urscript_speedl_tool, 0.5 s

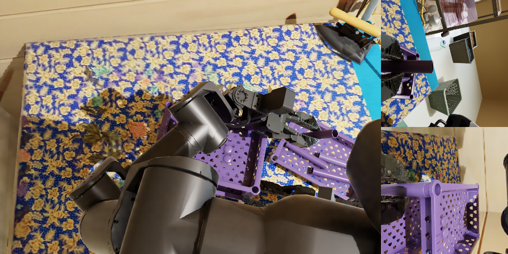R 154 915 160, -91 33 25, 27 0 96, 18. L 320 836 290, 89 42 -18, -24 10 -97, 17. Camera 1030, 1 94 35, 100 -1 0

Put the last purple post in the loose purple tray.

speedl(in_tool([0.000, 0.000, 0.000, 0.00, 0.00, 0.00]), a=5) # right
rq_move(255) # right
speedl(in_tool([-0.102, 0.067, 0.150, -0.47, -0.81, 0.10]), a=5) # left
rq_move(255) # left
